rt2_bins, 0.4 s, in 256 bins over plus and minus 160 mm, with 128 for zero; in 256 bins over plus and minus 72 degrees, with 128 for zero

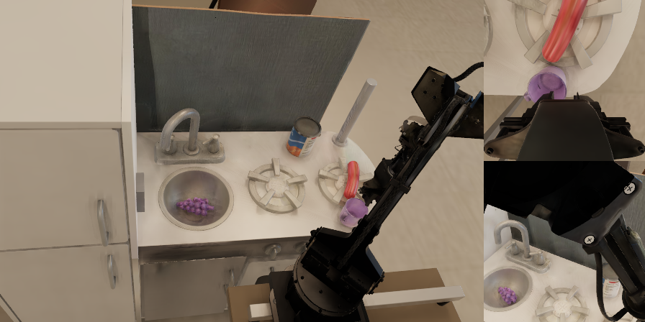R 216 -211 82, -1 7 -100, 1 -100 -7, 24. Camera -200 249 763, 59 -22 -78, -13 -98 17

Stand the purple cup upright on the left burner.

0 129 129 128 128 128 128 139
